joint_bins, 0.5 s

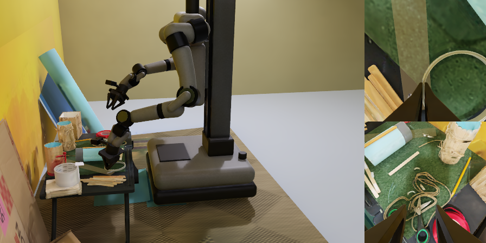R joints 34 53 9 -137 17 30 -30, 420 -176 178, 55 53 -64, 70 -71 1, 34. L joints 9 32 -18 -101 -12 49 -34, 439 197 22, 25 -22 -94, -65 -76 0, 2. Torso joints 245. Base. Camera 369 1827 820, -15 -93 -34, -99 16 0

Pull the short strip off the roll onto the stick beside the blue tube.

128 129 128 128 129 128 128 95 129 135 128 110 131 141 127 0 128 128 128 128
